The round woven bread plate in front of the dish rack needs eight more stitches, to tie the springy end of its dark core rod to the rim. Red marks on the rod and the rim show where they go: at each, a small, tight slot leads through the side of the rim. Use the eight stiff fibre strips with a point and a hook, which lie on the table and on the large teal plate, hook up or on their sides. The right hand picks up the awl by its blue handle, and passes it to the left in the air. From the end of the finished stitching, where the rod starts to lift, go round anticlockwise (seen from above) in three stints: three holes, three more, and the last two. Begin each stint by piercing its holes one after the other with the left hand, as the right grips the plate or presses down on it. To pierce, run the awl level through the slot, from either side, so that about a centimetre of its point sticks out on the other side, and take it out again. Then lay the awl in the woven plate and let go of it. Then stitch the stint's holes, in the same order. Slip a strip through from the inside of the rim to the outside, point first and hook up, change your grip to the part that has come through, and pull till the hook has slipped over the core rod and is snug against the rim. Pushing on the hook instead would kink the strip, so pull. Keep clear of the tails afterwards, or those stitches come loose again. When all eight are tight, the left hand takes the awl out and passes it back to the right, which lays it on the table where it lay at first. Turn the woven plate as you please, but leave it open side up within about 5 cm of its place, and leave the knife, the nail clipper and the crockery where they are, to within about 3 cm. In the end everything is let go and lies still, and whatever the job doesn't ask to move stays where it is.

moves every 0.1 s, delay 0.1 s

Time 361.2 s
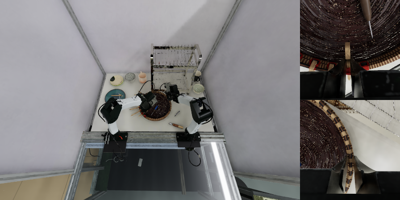C560 R538733391475573564591495541014 L483735353518598513559499419008

R504513489494501498490 L501499500500500499520
R504513489494501498490 L500500504
R504513489494501498490 L499502506503500501500
R504513489494501498490 L499502506503500501500
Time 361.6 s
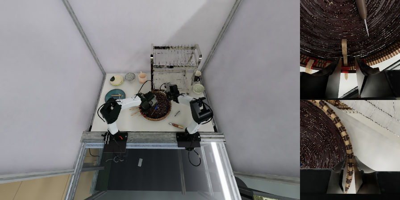C560 R538733391475573564591495541014 L484734351520597510559497419029

R505513490494501498490 L499502506503500501500
R504513489494501498490 L499491505503500501500
R504513489494501498490 L500480505
R504513490494501498490 L498471504502500501500
R504513489494501498490 L496465501501500502500
R505513489494501498490 L485473492498500505500
R504513489494501498490 L475484483495500509500
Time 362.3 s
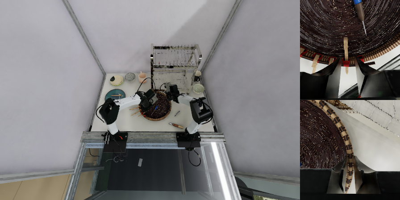C560 R538733391475573564591495541014 L485727353522597513559497419029

R504513489494501498490 L466495476492500513507
R505513489494501498490 L463500475491500514507
R504513489494501498490 L470502480493500512505
R504513489494501498490 L474509484494500510500
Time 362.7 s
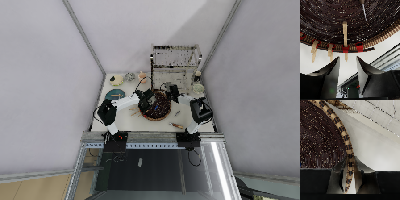C560 R538733391475573564591495541014 L479723348515599508559498419035

R504513489494501498490 L477515486495500509500
R505513489494501498490 L480521489496500507500
R504513490494501498490 L484522492497500506500
R504513490494501498490 L489520496498500504500
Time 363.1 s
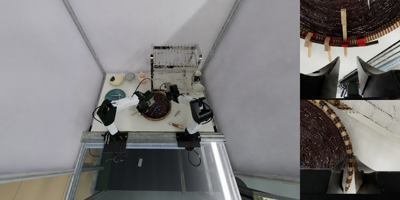C560 R538733391475573564591495541014 L474726345508600503559498420035

R504513489494501498490 L493518499
R504513489494501498490 L494518500
R505513489494501498490 L494519500
R505513490494501498490 L493516499499500503500
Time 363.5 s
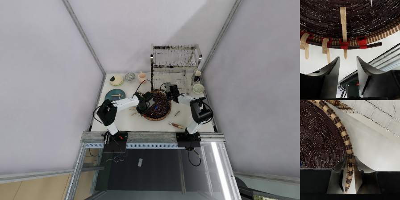C560 R538733391475573564591495541014 L474729345509600504559498420035

R504513489494501498490 L493517499499500503500
R504513489494501498490 L493519498499500504500
R504513489494501498490 L492519498498501504500
R504513489494501498490 L492516498498500504500
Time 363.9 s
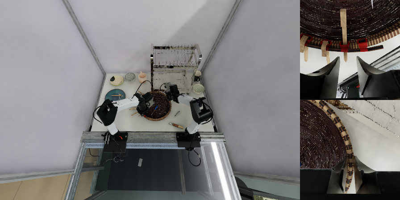C560 R538733391475573564591495541014 L474730345510599505559498420035

R505513489494501498490 L493515498498500504500
R504513489494501498490 L492514498498501505500
R504513489494501498490 L491514497498500505500
R505513490494501498490 L491514497497500505500
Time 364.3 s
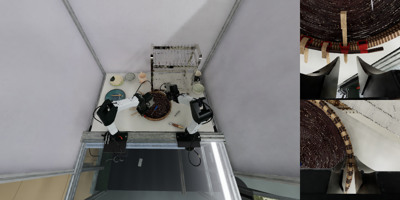C560 R538733391475573564591495541014 L475731345510599505559498420035

R505513489494501498490 L492512497497500505500
R504513490494501498490 L494508498498501503500
R504513489494501498490 L497502500
R505513489494501498490
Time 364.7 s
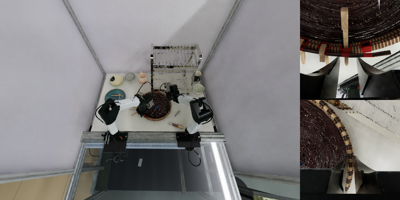C560 R538733391475573564591495541014 L473735344506600502559498420035

R505513489494501498490
R505513489494501498490
R504513490494501498490
R504513489494501498490
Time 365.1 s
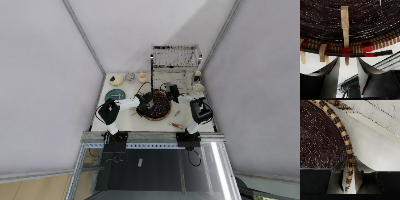C560 R538733391475573564591495541014 L472735344506600503559498419035

R505513489494501498490
R505513489494501498490
R505513489494501498490
R505513489494501498490
R504513489494501498490
R504513489494501498490
R505513489494501498490
R505513490494501498490
R504513489494501498490
R505513489494501498490 L501499500501499500465
R505513490494501498490 L501499500501499500465
R504513489494501498490 L501499500501500500477
R505513489494501498490 L501499499500500499494
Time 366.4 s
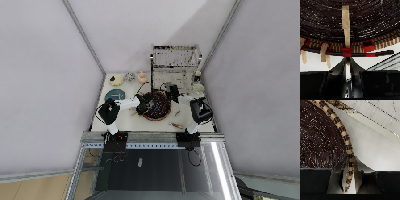C560 R538733391475573564591495541014 L472735345505600503559499419007

R505513489494501498490 L502499499500500499494
R505513489494501498490 L502499499500500499494
R505513489494501498490 L499498499501501498494
R505513489494501498490 L495497500502502497494
R505513489494501498490 L492498497503502495494
R505513489494501498490 L490499495504501494494
R505513490494501498490 L488501492504501493494
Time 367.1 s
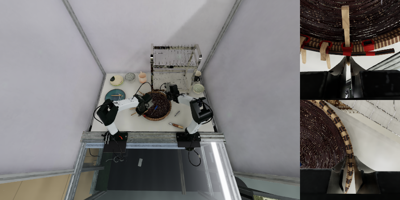C560 R538733391475573564591496541014 L470734344508599506559500419007

R505513490494501497490 L488503492505501493494
R505512490495501497490 L488504491504501494494
R505512490495501497490 L488504491504501494494
R505512490495501497490 L488505492503501495494
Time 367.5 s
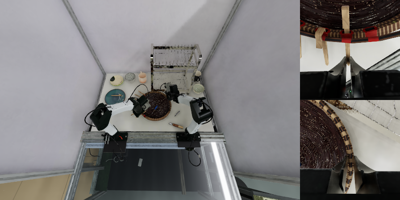C560 R538733391475573564591496541014 L466733341514599510559500419007

R505512490495501497490 L488505491502501496494
R505512490495501497490 L492505494501502497494
R505512490495500497490 L493505495
R505512490495500497490 L494505495
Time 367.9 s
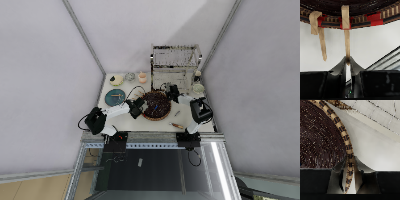C560 R538733391475573564591496540014 L462733338516598512559500419007

R505512490495500497490 L493505494
R505512490495500497490 L494505495
R505512490495500497490 L492505494
R505512490495500497490 L491506493
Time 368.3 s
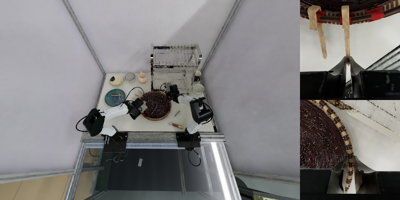C560 R538733391475573564591496540014 L461733338518597513558500419007

R505512490495500497490 L489506491
R505512490495500497490 L489507490
R505512490495500497490 L491507491497501502494
R505512490495500497490 L493506493497501502494
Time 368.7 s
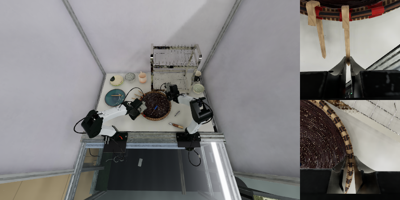C560 R538733391475573564592497540014 L460733337519597515558500419007

R505512491495500496490 L493507493497501502494
R505512491495500497490 L493507493497501502494
R506512491495500497490 L493507493497501502494
R505512491495500497490 L493506493497501502494
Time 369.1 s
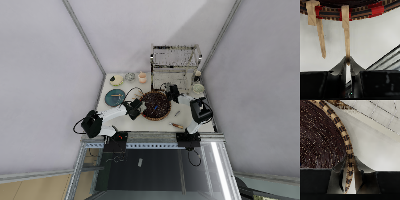C560 R538733391475573564591497540014 L460734337520597515558501419007

R505512490495500496490 L494506494497500502494
R506512491495500497490 L494505494497500502494
R506512491495500497490 L495504494497500502494
R506512491495500497490 L495503495497500503494
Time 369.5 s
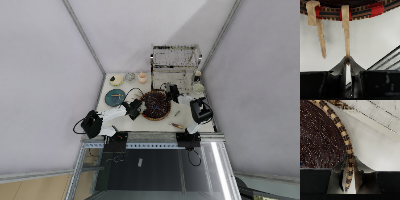C560 R538733391475573564591497540014 L460734337521597515558500418007

R506512491495500497490 L495502495497500503494
R506512491495501497490 L495502495497500503494
R506512491495501497490 L495502495497500503494
R506512491495500497490 L495502495497500503494
R506512491495500497490 L496502496497500503514
R506512491495501497490 L497501497498500502508
R506512491495501497490 L498501499498500502520
R506512491495501497490 L509498510503500497511
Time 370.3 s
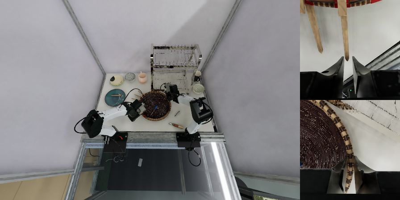C560 R538733391474573564591496541014 L454736332512599506558498418018

R506512491495501497490 L517487518507500493509
R506512491495501497490 L521477521509500492500
R507513491495501497490 L521468525510500490500
R506512491495501497490 L523462530512501489500
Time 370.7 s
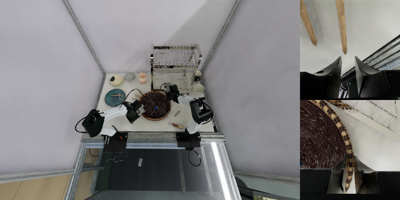C560 R538733391474573564591496541014 L452734330507600501558497419027

R506512491495501497490 L514467542512504488500
R506512491495501497490 L505475551512508488500
R506512491495501497490 L501482553511509488500
R506512491495501497490 L499487556511513488500
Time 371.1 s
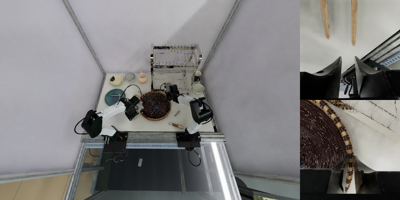C560 R538733391474573564591496541014 L449729337510599502558496418027

R507512491495501497490 L500488559512516489500
R507512491495501497490 L499489562513516489500
R506512491495501497490 L497489565514517489500
R506512491495501497490 L495489566514517489500
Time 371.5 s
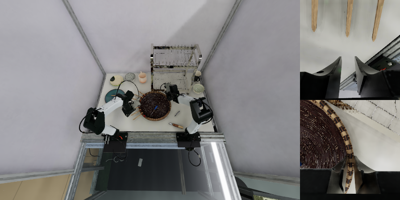C560 R538733391474573564591496541014 L442728346514599498549491413027

R506512491495501497490 L494489566514517490500
R506512491495501497490 L492489567515517491500
R506512491495501497490 L490489568515517492500
R507512491495501497490 L490489567515516492500
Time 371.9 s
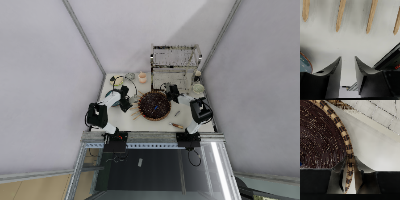C560 R538733391474573564591496541014 L436728357518598495539488409027

R506512491495501497490 L488490567515516493500
R506512491495501497490 L486490567515516493500
R506512491495501497490 L486490565515516494500
R507512491495501497490 L484490566514515494500
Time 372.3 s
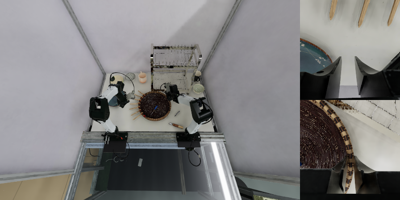C560 R538733391474573564591496541014 L429728369521597493528487405027

R506512491495501497490 L482490566514516495500
R506512491495501497490 L482490564514515495500
R506512491495501497490 L481491563514515495505
R507512491495501497490 L481491561513514495505
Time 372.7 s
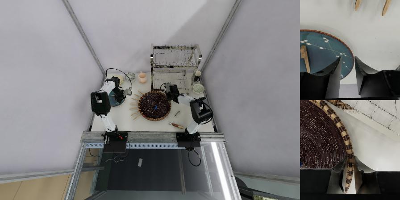C560 R538733391474573564591496541014 L422728382524597491516487402028

R507513491495501497490 L482491560513514496500
R506512491495501497490 L488491550513511497500
R506512491495501497490 L491492543512510497500
R507512491495501497490 L493491540512508497500
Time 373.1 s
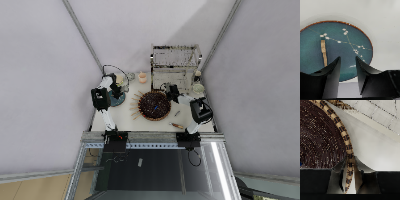C560 R538733391474573564591496541014 L417728391525596489505488401032

R506512491495501497490 L492491542512507497500
R507512491495501497490 L491492541513505498500
R507512491495501497490 L493492537512505498500
R506512491495501497490 L495492535512504498500
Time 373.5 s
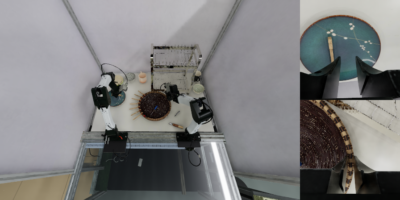C560 R538733391474573564591496541014 L414728395526596488500488401032

R506512491495501497490 L496492535512504499500
R507512491495501497490 L496493535512503499500
R507512491495501497490 L496493534512503499500
R507512491495501497490 L496493534513502499500
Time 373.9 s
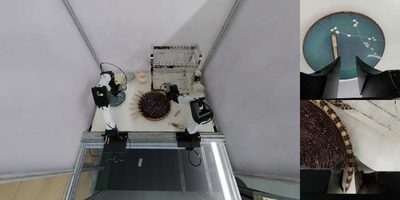C560 R538733391474573564591496541014 L413727398527595487496487401032

R506512491495501497490 L497493531513501499500
R506512491495501497490 L498493529513501499500
R506512491495501497490 L499493529513500499500
R506512491495501497490 L500493529513500499500
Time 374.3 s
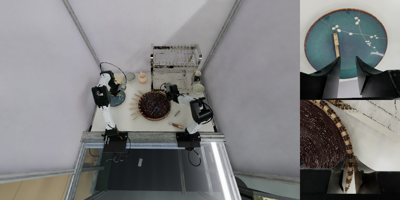C560 R538733391474573564591496541014 L412727398527595486495487401032

R507512491495501497490 L500493529513500499500
R506512491495501497490 L500493530513500499500
R506512491495501497490 L500494528512500499500
R506512491495501497490 L499496524510500500500
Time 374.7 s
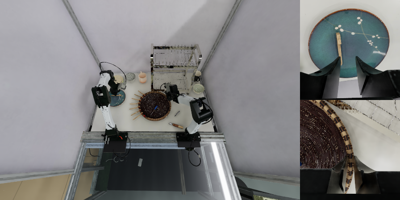C560 R538733391474573564591496541014 L412726401528596490495491401032

R506512491495501497490 L499499517507500500500
R506512491495501497490 L499501511505500501500
R506512491495501497490 L499501507503500501500
R506512491495501497490 L499501503
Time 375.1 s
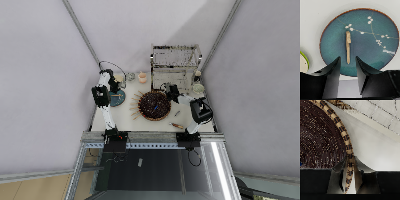C560 R538733391474573564591496541014 L412726406528596497495498400032

R506512491495501497490 L500500500
R507512491495501497490 L500500498
R507512491495501497490 L500500497
R506512491495501497490 L500500497
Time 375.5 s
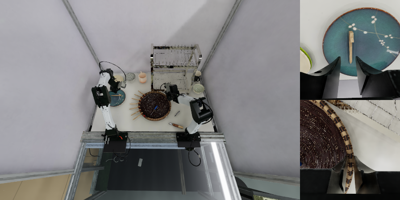C560 R538733391474573564591496541014 L412726406528596498495499400032

R506512491495501497490 L500500497
R507512491495501497490 L500500497
R507513491495501497490 L500500497
R506513491495501497490 L500500497
R506512491495501497490 L500501497
R506512491495501497490 L500500497
R507512491495501497490 L500500497
R506512491495501497490 L500500497
R506512491495501497490 L500500498
R507512491495501497490 L500511496
R507513491495501497490 L499522495
R506512491495501497490 L499520497
R506512491495501497490 L497517505504500501500
R506512491495501497490 L496513511506500501500
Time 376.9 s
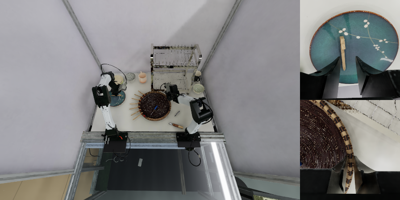C560 R538733391474573564591496541014 L413732402529595492495493400032

R506512491495501497490 L496511510506500501500
R507512491495501497490 L496510510505500501500
R507513491495501497490 L496509510505500501500
R507512491495501497490 L496507509505500501500
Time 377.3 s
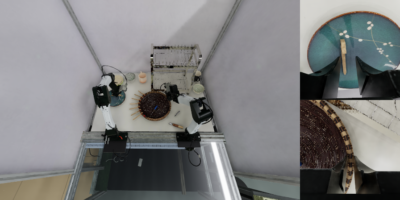C560 R538733391474573564591496541014 L413736403528596493495495400032

R506513491495501497490 L496509508504500501500
R506512491495501497490 L496509508504500501500
R507512491495501497490 L496508508504500501500
R507512491495501497490 L497510507503500501500
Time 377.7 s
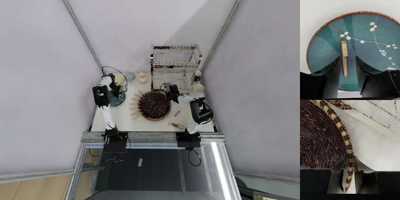C560 R538733391474573564591496541014 L413738403528596494495496400032

R506512491495501497490 L496511507503500501500
R506512491495501497490 L497511507503500501500
R506513491495501497490 L497510506
R507512491495501497490 L497507506
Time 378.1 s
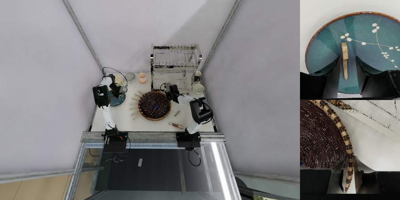C560 R538733391474573564591496541014 L413740403528596495495496400032

R506512491495501497490 L496505506
R506512491495501497490 L497505506
R507513491495501497490 L497505506
R506512491495501497490 L497505505
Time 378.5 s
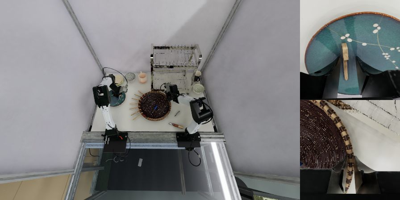C560 R538733391474573564591496541014 L413740403528596496495497400032

R506512491495501497490 L497505504
R507512491495501497490 L497504504
R507512491495501497490 L497504504
R507512491495501497490 L497504503
R506512491495501497490 L497504503
R506513491495501497490 L498504502
R506512491495501497490 L498504502
R507512491495501497490 L498503501500500500489
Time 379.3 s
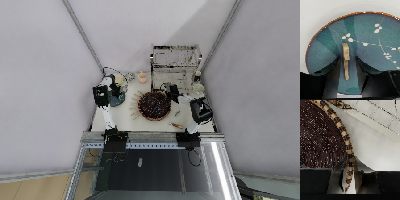C560 R538733391474573564591496541014 L413741403528596496495497400032

R507512491495501497490 L499502500500500500489
R507513491495501497490 L499502499500500500471
R506512491495501497490 L499502497499499500479
R506512491495501497490 L500502495498499500488
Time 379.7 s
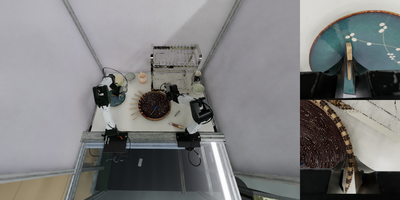C560 R538733391474573564591496541014 L412741405528596499494500400007

R506512491495501497490 L500501494498499500494
R507513491495501497490 L500501494498499500494
R507512491495501497490 L500501494498499500494
R506512491495501497490 L500491495
R506513491495501497490 L499480496
R506512491495501497490 L500467496
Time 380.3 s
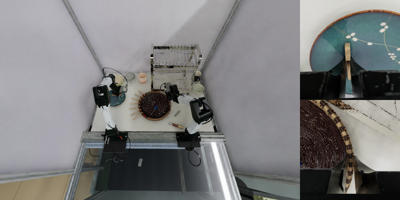C560 R538733391474573564591496541014 L412741405528596499494500400007

R507513491495501497490 L500454496
R507512491495501497490 L514451494500496499494
R506512491495501497490 L528455487500492498494
R506512491495501497490 L528463485500492498494
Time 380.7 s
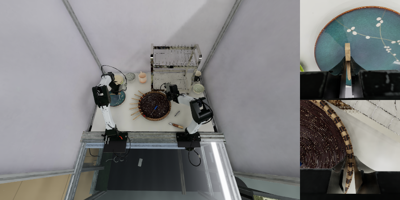C560 R538733391474573564591496541014 L412735405527596497498497400007

R506512491495501497490 L537463483501490498494
R507512491495501497490 L543465483503488498494
R507512491495501497490 L547469481503485497494
R507512491495501497490 L551470484505484497494
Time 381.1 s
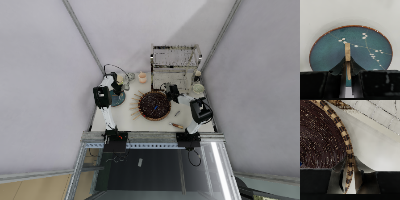C560 R538733391474573564591496541014 L420732399527596495505494400007

R506512491495501497490 L551470488507483497494
R506512491495501497490 L549471490507482497494
R506512491495501497490 L549471490507482496494
R507512491495501497490 L548471490507481496494
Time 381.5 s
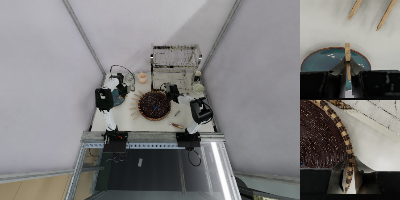C560 R538733391474573564591496541014 L434729392527596498517493402007

R507512491495501497490 L547472490507481497494
R506512491495501497490 L547472489507481497494
R506512491495501497490 L548473489507481497494
R507513491495501497490 L546474488507481496494
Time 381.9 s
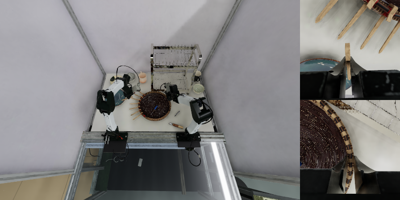C560 R538733391474573564591496541014 L448727386526596503532494405007

R507513491495501497490 L546473488507481496494
R506512491495501497490 L547473488508481496494
R506512491495501497490 L547472489508481496494
R507512491495501497490 L547473489508481496494
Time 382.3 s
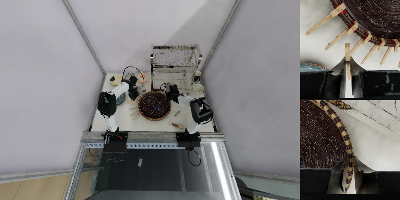C560 R538733391474573564591496541014 L461725380524597508545496411007

R507512491495501497490 L547473489507480495494
R506513491495501497490 L545473489507480495494
R507512491495501497490 L547472489507480494494
R506512491495501497490 L549470490508480494494
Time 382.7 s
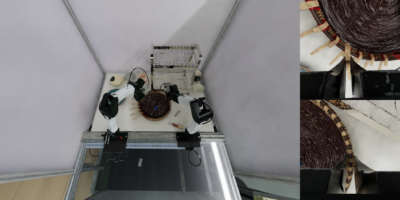C560 R538733391474573564591496541014 L473725374521597511557497418007

R507512491495501497490 L550469492509481493494
R507512491495501497490 L552472494509482493494
R506512491495501497490 L552478494508482493494
R506513491495501497490 L547483496507484494494
